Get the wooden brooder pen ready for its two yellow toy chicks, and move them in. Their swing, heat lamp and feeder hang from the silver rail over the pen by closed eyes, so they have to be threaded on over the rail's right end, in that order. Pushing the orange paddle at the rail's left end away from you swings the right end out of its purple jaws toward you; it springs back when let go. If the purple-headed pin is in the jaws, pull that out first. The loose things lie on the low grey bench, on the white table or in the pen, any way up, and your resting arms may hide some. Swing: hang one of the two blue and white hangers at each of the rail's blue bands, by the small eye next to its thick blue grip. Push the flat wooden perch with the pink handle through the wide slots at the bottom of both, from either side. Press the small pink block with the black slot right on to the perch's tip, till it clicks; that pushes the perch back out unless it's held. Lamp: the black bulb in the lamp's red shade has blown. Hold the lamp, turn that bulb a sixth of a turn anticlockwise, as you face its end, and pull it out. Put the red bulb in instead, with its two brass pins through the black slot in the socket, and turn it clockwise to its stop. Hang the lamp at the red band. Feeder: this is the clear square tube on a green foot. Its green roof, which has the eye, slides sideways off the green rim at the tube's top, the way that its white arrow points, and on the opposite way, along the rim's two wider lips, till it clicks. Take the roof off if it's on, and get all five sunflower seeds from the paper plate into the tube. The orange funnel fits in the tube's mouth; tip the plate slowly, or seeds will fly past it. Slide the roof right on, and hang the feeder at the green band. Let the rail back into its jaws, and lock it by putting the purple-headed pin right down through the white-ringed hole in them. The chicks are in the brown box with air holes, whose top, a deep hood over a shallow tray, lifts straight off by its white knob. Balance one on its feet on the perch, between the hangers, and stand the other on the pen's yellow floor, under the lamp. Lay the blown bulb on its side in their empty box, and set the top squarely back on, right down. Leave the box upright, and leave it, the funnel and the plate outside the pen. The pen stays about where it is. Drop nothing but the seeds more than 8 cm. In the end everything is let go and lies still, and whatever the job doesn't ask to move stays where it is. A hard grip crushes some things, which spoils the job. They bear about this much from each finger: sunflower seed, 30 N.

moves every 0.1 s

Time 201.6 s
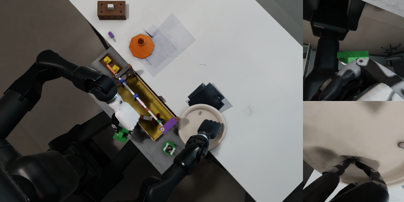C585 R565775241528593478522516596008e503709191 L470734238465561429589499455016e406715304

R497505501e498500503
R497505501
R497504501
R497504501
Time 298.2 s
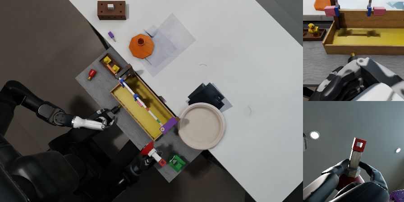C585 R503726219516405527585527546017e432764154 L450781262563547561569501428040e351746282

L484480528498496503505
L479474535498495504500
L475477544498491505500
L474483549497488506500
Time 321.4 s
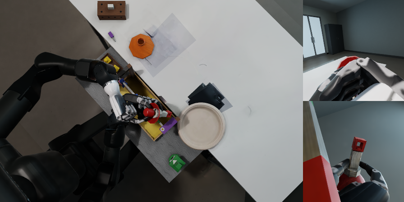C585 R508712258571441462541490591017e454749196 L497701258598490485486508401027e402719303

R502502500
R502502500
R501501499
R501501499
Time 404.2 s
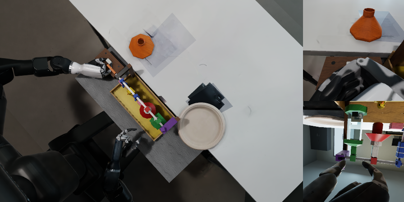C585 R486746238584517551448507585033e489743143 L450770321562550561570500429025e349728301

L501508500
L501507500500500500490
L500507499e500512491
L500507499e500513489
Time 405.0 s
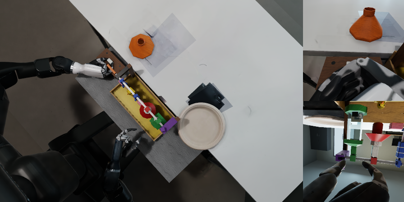C585 R486746238584517551448507585033e489743143 L451772322563548561570499429025e350732298

L498506498
L498505499
L498505499
L498505499
L499504499
L499504499
L499504499
L499504498
L498503499
L498503499
L498503499
L499503499
L499503499
L499503499
L499503499
L499503499
L498503499
L497501499
L496499500
L495499499
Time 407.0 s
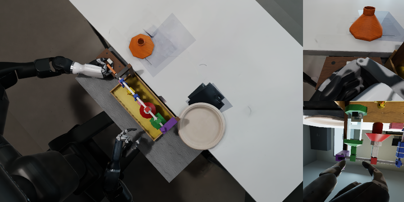C585 R486746238584517551448507585033e489743143 L450773321562549561570500429025e350732298

L496499499501500501490
L499494501e496505494
L500494500e496507493
L500495501
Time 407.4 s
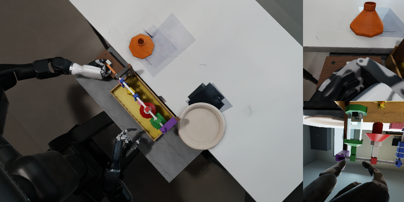C585 R486746238584517551448507585033e489743143 L449773321561550561570501429025e348733296

L501496500
L502496500
L502496500
L502496500
L502496500
L502496500
L502496500
L502497500
L502497500
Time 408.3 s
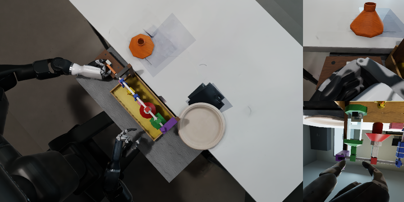C585 R486746238584517551448507585033e489743143 L449773321561550561570501429025e348734296

L501497500
L501497501
L501497501
L501498501
L501498501
L501498501
L501498501
L501498501
hold
hold
hold
L500499500500500499507
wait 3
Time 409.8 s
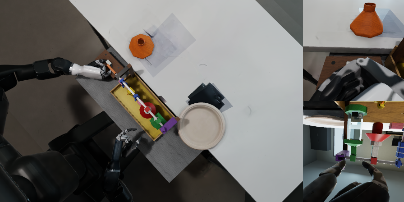C585 R486746238584517551448507585033e489743143 L449773321562550561570501429025e348734295

hold
L500499500500500500514
L500500500500500500513
L500500501500500500505
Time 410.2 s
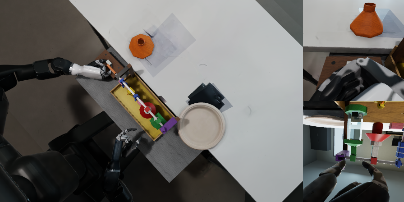C585 R486746238584517551448507585033e489743143 L449773321562549561570500429027e348734295

hold
hold
hold
L500500500500500500520
L500500500500500500520
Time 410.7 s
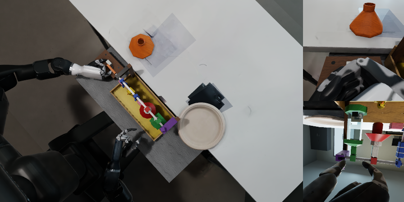C585 R486746238584517551448507585033e489743143 L449773320562549561570500429039e348734295

L500500500500500500511
L500500500500500500505
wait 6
L494494496
L487489491
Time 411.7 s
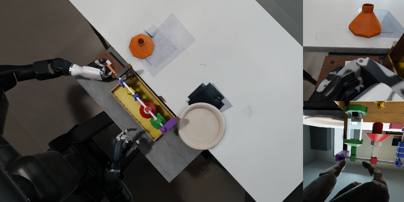C585 R486746238584517551448507585033e489743143 L449772319563549561570500428044e347733295

L479485485
L474484483
L472484478
L471484477500500502500
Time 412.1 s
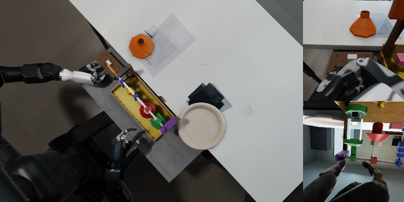C585 R486746238584517551448507585033e489743143 L440764311563548561570499428044e337729294

L476489482
L482493488
L490498495e490498494
L495500499e495502495
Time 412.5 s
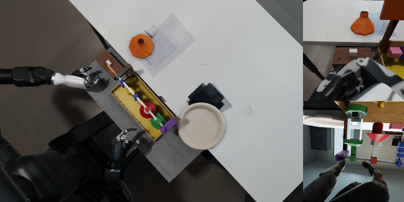C585 R486746238584517551448507585033e489743143 L435761307562549561570500429044e330725293

L498502501
L499502499
hold
hold
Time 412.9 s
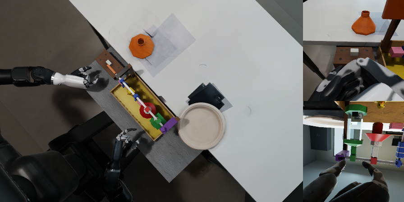C585 R486746238584517551448507585033e489743143 L434762307562550561570501429044e330725292

hold
hold
hold
hold
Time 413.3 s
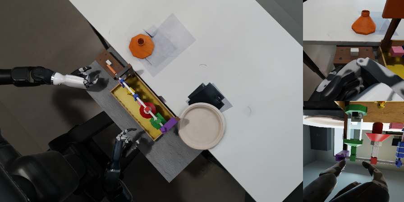C585 R486746238584517551448507585033e489743143 L434762307562550561570501429044e330725292

hold
hold
hold
hold
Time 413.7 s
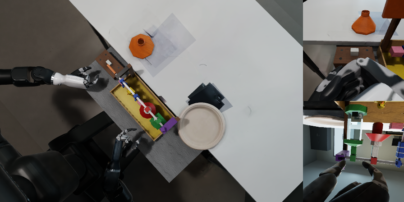C585 R486746238584517551448507585033e489743143 L434762307562550561570501429044e330725292

hold
hold
hold
hold
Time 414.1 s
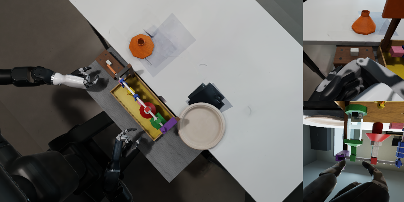C585 R486746238584517551448507585033e489743143 L434762307562550561570501429044e330725292

done
